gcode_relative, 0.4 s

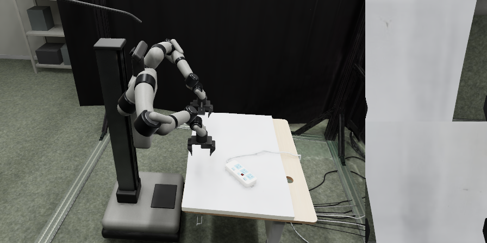R 351 -171 80, 1 2 -100, 100 2 1, 89. L 341 192 71, -2 2 -100, -100 -2 2, 89. Base. Camera 343 -1328 1066, -6 82 -56, 100 7 0

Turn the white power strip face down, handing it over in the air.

M100 (base) 19.0 -2.2 0.0
